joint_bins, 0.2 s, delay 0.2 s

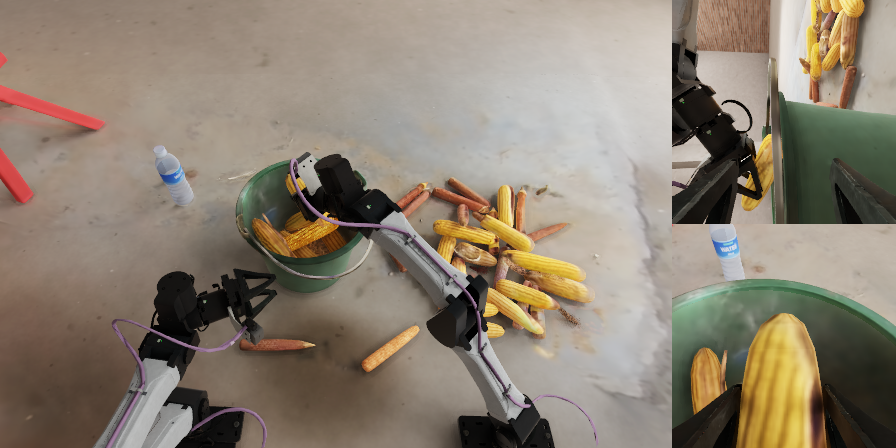R joints 45 140 150 -43 0 -3, 463 126 280, 60 60 -53, 73 -68 5, 47. L joints -6 44 25 4 56 98, 230 177 256, 46 -87 -14, -12 10 -99, 54. Camera -114 30 1004, 56 2 -83, 3 -100 0

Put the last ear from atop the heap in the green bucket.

129 140 131 126 125 129 102 128 128 128 128 128 128 153
